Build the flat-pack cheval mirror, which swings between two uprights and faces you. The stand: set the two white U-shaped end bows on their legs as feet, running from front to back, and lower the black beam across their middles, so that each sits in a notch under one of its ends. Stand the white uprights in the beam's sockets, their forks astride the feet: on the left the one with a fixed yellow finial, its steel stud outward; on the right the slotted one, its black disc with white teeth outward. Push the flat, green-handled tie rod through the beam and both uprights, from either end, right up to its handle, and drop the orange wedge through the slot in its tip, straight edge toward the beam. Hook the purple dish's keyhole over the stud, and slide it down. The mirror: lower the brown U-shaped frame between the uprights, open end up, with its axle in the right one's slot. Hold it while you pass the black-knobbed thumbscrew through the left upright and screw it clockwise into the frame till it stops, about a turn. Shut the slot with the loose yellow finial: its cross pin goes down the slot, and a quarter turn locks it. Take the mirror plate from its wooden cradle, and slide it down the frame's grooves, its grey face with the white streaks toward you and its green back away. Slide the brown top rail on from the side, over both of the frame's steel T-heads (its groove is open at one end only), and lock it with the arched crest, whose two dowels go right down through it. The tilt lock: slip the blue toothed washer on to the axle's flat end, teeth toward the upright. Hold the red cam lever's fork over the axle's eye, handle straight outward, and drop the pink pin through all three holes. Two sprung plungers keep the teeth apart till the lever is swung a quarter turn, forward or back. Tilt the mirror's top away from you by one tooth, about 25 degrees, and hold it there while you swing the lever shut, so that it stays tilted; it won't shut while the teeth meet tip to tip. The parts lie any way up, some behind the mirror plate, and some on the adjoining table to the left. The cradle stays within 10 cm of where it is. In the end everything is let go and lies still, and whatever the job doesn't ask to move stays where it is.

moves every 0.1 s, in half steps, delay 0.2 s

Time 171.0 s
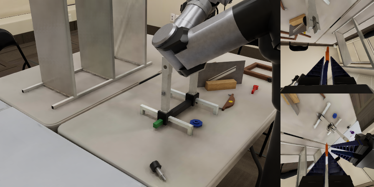C527 R552569555463586466505465406009e646509564 L551571550490561579402482501024e527565446

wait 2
L509514493499502494500e503512490
L539544473500508480500e510542463
L573572449500512464500e522570431
L591574433501512456500e532580414
L587556433501510458500e536568415
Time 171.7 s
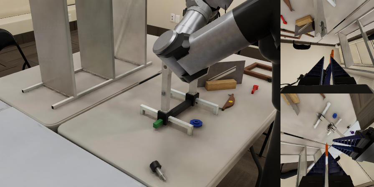C527 R552569555463586466505465406009e646509564 L557577546499561579400492505024e528570441

L561532453501506472500e527544440
L526514481501502488500e513518474
L505504495
hold
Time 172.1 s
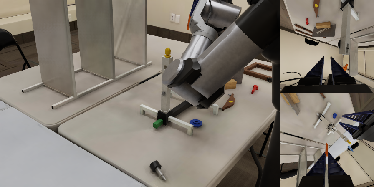C527 R552569555463586466505465406009e646509564 L572586536519558580402516511024e534581427

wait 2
L489518489497496492500e497504478
L459556462489480473500e496508428
L429600424478462452500e497506373
L422624388473454443500e503492341
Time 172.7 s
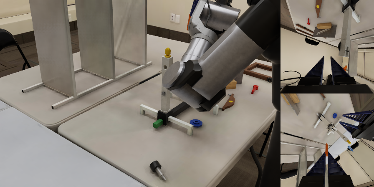C527 R552569555463586466505465406009e646509564 L570589533520558579403523507024e534582422

L433622373473452443500e511474338
L454598381476458452500e516464365
L474560418484472470500e512470416
L492524467495490489500e506486467
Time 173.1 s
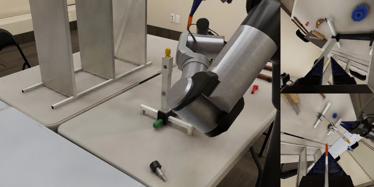C527 R552569555463586466505465406009e646509564 L557610514519563575420555475024e534580395

L499504494
hold
hold
hold
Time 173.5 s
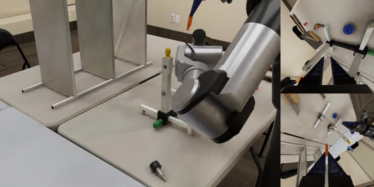C527 R552569555463586466505465406009e646509564 L554617504519565573431562462024e535576385

R500522502504496498492e494506501
R505578507516482496492e482522504
R511644509529464493492e469542508
R524692495537446490492e459560507
R535710476535432492492e458572505
R546704460532426494492e464580500
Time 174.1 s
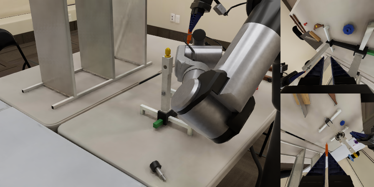C527 R554590557472592474523480405009e641515565 L554617504519565573431562462024e536576385

R546678448524428497492e471576497
R540634443514440500492e479562494
R526580461508464501492e489538495
R510530481502486500492e496516498
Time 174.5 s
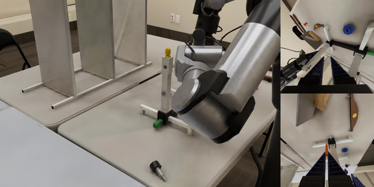C527 R561626551484597484565498424009e634529565 L554617504519565573431562462024e536576385

R501504494
hold
hold
hold
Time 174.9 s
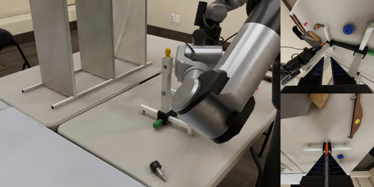C527 R564636546486598485576500435009e632534564 L554617504519565573431562462024e536576385

R498500500
R498504496
R495506495
R495506495
R496504498
R496504498500500502492
R496506496
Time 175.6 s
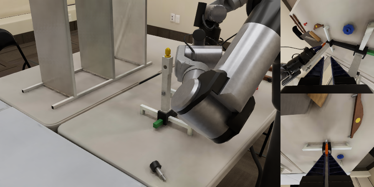C527 R563637545487598484576500435009e632535564 L554617504519565573431562462024e536576385

R495506495
R495506493
R496506496
R498504500
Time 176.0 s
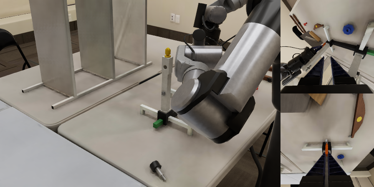C527 R563638544486598484576501435009e631535564 L554617504519565573431562462024e536576385

hold
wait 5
R500500498
R500502498
R500506498
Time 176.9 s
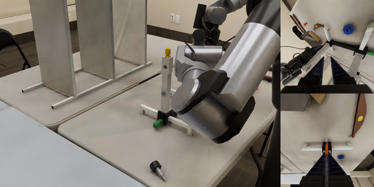C527 R562638544486598484576501435009e631536564 L554617504519565573431562462024e536576385

R500506498
R500506500
R500508500
R502508500
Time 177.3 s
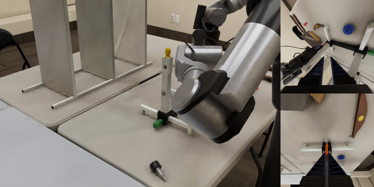C527 R562639543486598484576501435009e631536564 L554617504519565573431562462024e536576385

R500506500
R500508500
R500508500
R502508502
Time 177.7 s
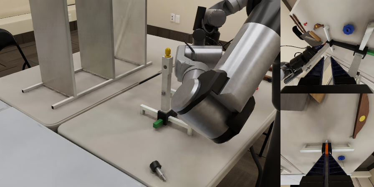C527 R562640543486598484576501435009e630537564 L554617504519565573431562462024e536576385

R500508500
R500508500
R500506500
R500506502
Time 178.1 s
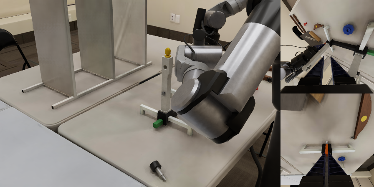C527 R562642543486598484576501435009e630538563 L554617504519565573431562462024e536576385

R502508502
R502508500
R502508500
R502504502
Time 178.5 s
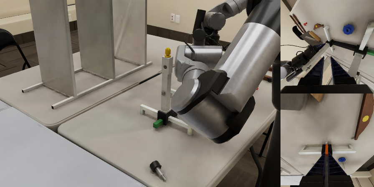C527 R562644543485598484576501435009e630539563 L554617504519565573431562462024e536576385

R500500500
hold
R502498500
hold
R500500500500500500514
R500500500500500500512
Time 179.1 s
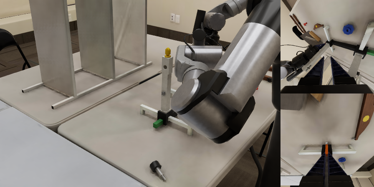C527 R562644543485598484576501435009e629539563 L554617504519565573431562462024e536576385

R502498500500500500508
hold
hold
hold
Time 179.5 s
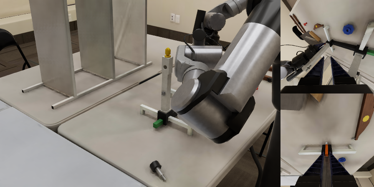C527 R562644543486598484576501435019e630538563 L554617504519565573431562462024e536576385

R502480504
R505460507
R505450507
R504452504
R502472502
R500490498
